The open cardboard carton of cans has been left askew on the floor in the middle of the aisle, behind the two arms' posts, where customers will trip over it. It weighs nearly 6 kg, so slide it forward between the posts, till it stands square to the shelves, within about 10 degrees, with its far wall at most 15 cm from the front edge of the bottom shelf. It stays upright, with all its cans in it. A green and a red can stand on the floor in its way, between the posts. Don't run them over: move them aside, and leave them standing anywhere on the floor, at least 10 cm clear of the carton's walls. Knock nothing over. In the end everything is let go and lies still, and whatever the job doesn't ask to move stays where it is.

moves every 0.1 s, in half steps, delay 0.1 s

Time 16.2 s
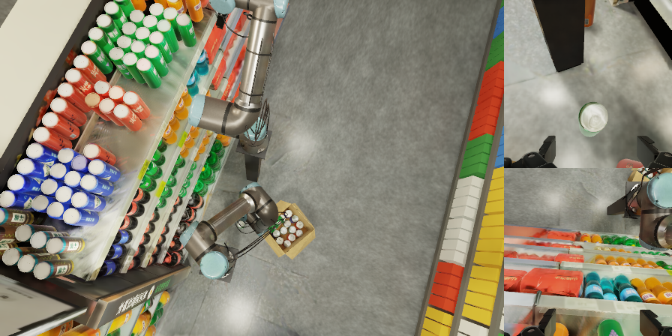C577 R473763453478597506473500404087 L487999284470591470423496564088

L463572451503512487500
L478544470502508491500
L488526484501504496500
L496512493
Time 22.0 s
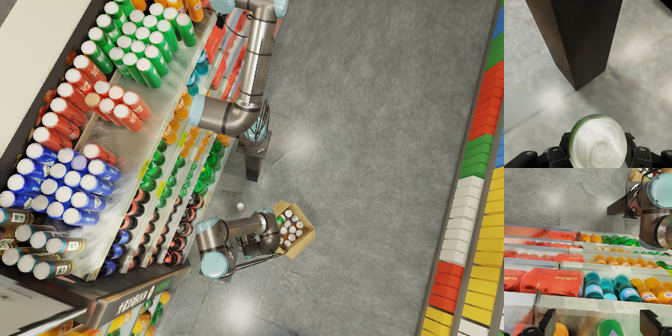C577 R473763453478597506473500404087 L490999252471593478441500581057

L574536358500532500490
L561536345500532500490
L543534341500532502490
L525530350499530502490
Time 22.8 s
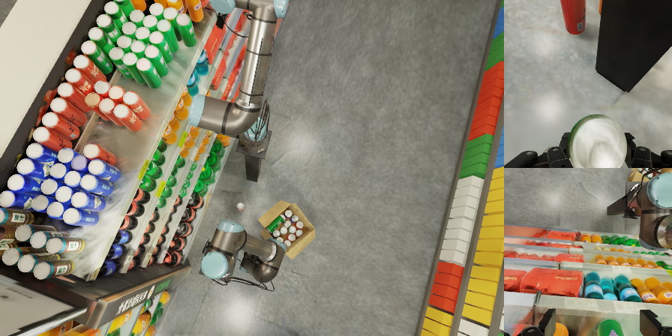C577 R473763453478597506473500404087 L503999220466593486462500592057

L495504481
L494504493
L495502497
L494502501
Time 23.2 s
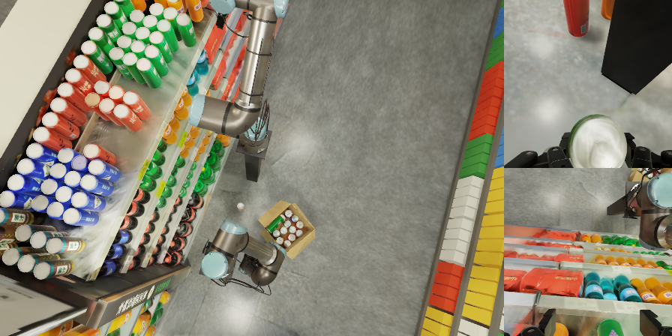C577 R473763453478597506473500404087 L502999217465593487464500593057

L496502501
hold
hold
hold
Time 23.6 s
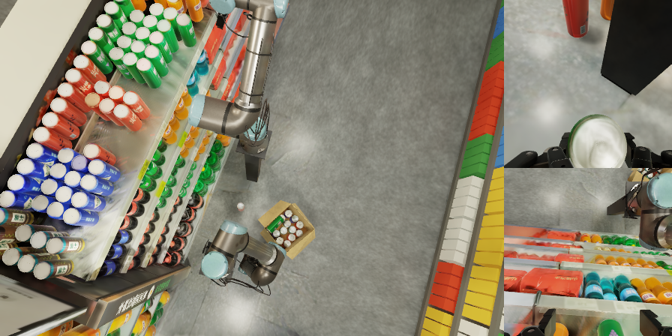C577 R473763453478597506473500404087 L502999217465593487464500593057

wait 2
L500512502
L500524502
L500526502
L500526502
L500522500
L500516500500500498530
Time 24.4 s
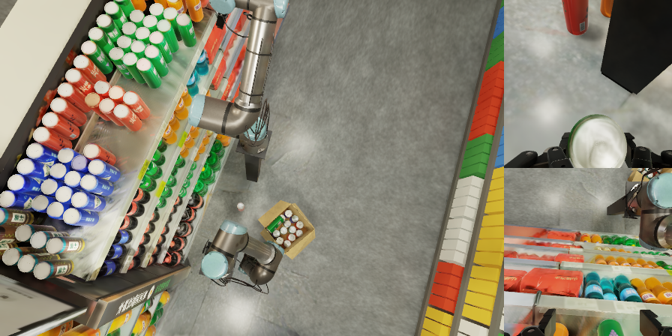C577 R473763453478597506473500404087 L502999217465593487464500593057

L500510500500500498530
L500506500500500498530
L500502500500500500530
L500502500500500500529
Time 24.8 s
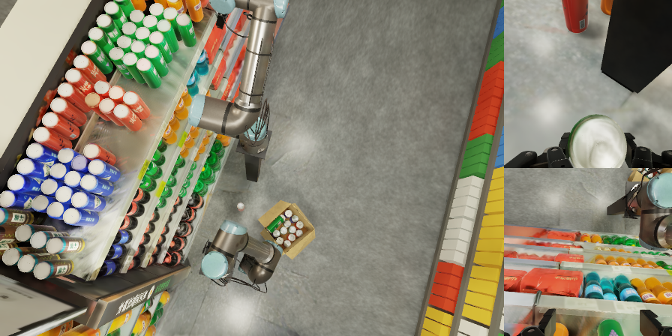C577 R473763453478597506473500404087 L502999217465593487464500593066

L500500500500500500514
hold
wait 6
L502454500
L502410500
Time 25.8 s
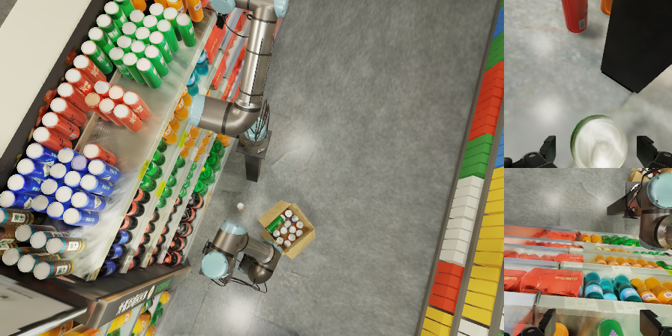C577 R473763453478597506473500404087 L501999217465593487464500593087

L504378499
L504362499
L504356499
L502356500
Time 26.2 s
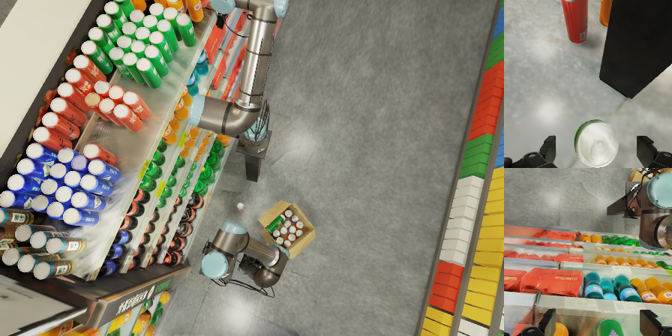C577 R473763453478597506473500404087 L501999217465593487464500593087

L502390500
L502424500
L502456500
L504478499
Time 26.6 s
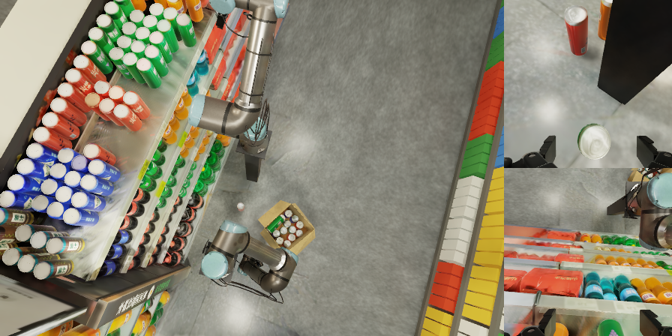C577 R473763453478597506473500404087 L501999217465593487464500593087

L504492499
hold
L502506500
L500508500
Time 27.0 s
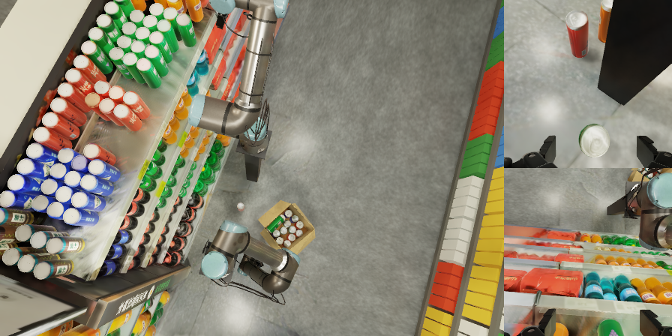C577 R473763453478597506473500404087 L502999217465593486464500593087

L500510500
L498508500
L496506501
L496502501
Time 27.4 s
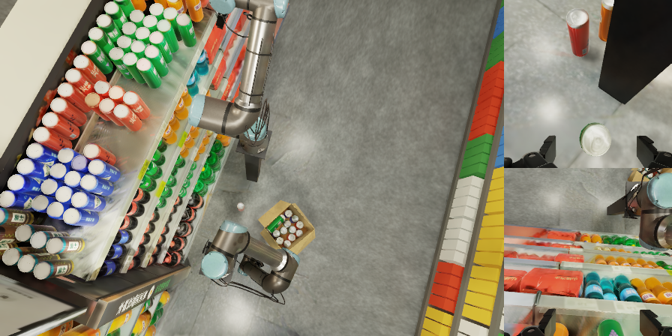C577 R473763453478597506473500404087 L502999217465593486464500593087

hold
hold
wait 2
R516512515497504497500
R559548553488516493500
